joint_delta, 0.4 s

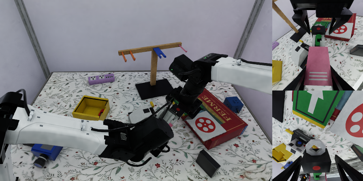R joints 38 103 89 -62 -4 80, 297 -151 137, 15 19 -97, -64 -73 -24, 77. L joints -78 110 79 -14 -38 -15, 203 -65 139, 72 -41 -56, -62 -75 -24, 50. Camera -166 0 647, 76 2 -65, 1 -100 -1

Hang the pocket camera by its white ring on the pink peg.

R500496495515503503501 L500500500500500500485
